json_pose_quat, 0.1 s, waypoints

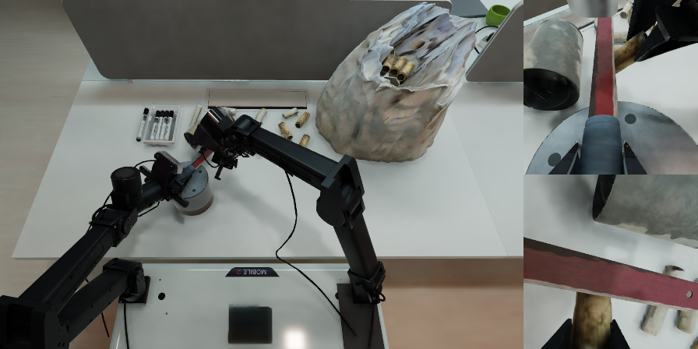R 357 73 125, 43 20 -88, 86 -37 34, 23. L 280 183 133, 72 -55 -41, -62 -78 -4, 26. Camera -158 -18 879, 51 -1 -86, 0 -100 1
{"right": {"position": [0.357, 0.073, 0.125], "rotation": [0.042, 0.792, 0.558, 0.243], "gripper": 0.023}, "left": {"position": [0.280, 0.183, 0.133], "rotation": [0.162, 0.790, -0.287, 0.516], "gripper": 0.026}}

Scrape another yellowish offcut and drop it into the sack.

{"right": {"rotation": [0.044, 0.791, 0.561, 0.241], "gripper": 0.000}, "left": {"position": [0.272, 0.181, 0.123], "rotation": [0.176, 0.799, -0.290, 0.497], "gripper": 0.000}}
